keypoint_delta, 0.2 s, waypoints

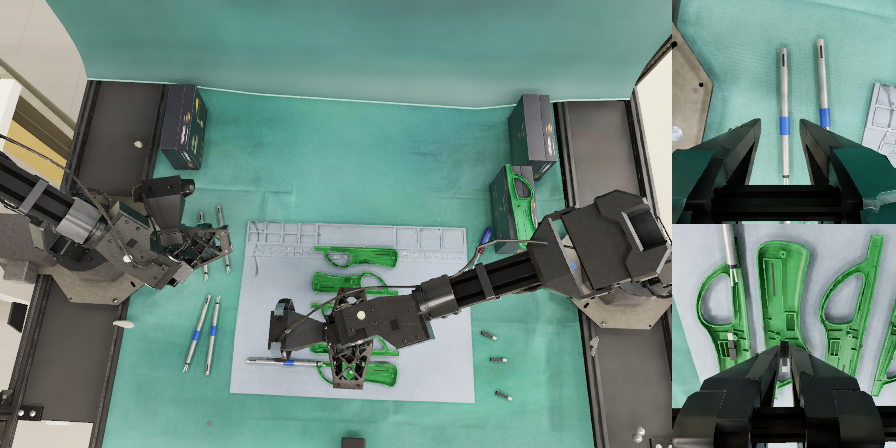R 21 845 89, 1 100 0, 5 0 100, 5. L -257 826 268, -9 87 49, 99 1 16, 28. Camera 890, 0 94 33, 100 0 0

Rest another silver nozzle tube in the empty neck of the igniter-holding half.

R499505500499499504499499495 L501510500505501500496500499
